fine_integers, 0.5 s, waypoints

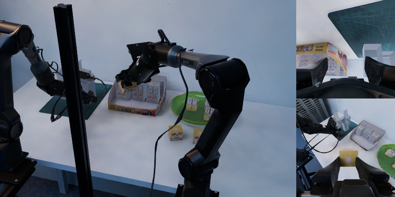R 237 -31 245, 44 51 -74, 71 -70 -7, 39. L 377 197 71, 74 -27 -62, 31 95 -4, 68. Camera -732 -358 803, 82 23 -52, 26 -96 0
23656,-3125,24533,-24639,-9830,-9086,3897,37741,19692,7054,3354,22273,-2138,6805

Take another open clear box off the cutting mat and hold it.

23628,-3034,24724,-24611,-9784,-9081,2890,38666,23775,6786,2438,20611,-1679,6932
